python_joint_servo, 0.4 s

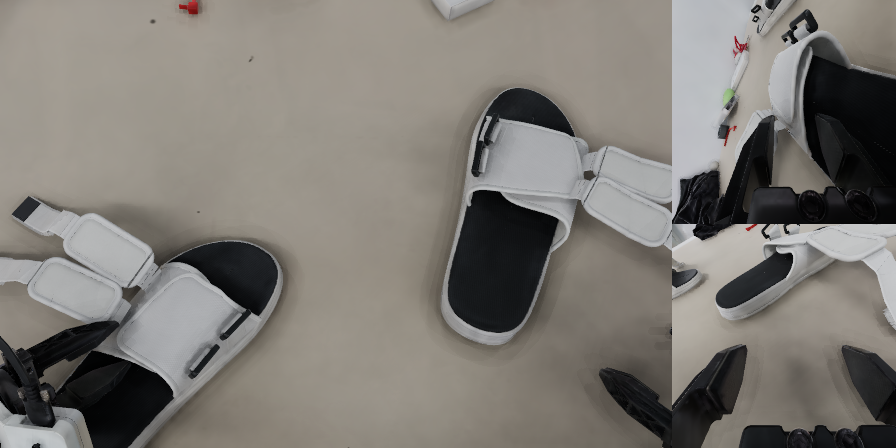R joints 11 -40 -27 -9 37 33 50, 251 -249 26, 76 50 -42, 43 -87 -25, 82. L joints -18 40 18 35 5 -65 -68, 286 194 51, 55 -75 -36, -59 -5 -81, 33. Camera 83 28 661, 45 -4 -89, -8 -100 0
right.servo_j([0.195, -0.700, -0.471, -0.161, 0.643, 0.583, 0.864])
right.gripper.move(0.082)
left.servo_j([-0.312, 0.697, 0.311, 0.603, 0.089, -1.131, -1.188])
left.gripper.move(0.033)

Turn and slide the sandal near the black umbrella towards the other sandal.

left.servo_j([-0.337, 0.660, 0.306, 0.612, 0.144, -1.129, -1.158])
left.gripper.move(0.019)
